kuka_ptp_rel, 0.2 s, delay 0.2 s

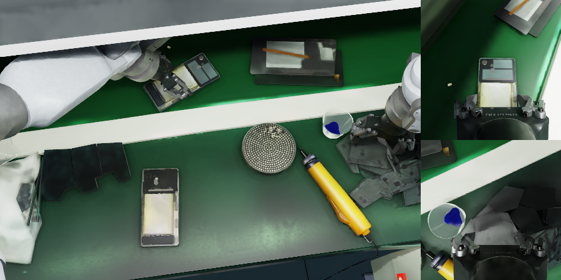R joints -2 23 -62 97 151 -32 63, 402 -364 31, 0 0 -100, -41 -91 0, 79. L joints -11 -71 89 -53 -73 27 26, 628 16 1, 19 -40 -90, -90 -44 0, 77. Camera 92 23 1002, 36 -5 -93, -13 -99 0

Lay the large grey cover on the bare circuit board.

R: PTP_REL {A1 -0.35, A2 0.16, A3 -0.16, A4 -0.23, A5 -0.43, A6 0.16, A7 -0.49}
R: GRIP(79.6)
L: PTP_REL {A1 -0.02, A2 0.00, A3 0.05, A4 -0.01, A5 -0.04, A6 -0.01, A7 -0.02}
L: GRIP(61.8)
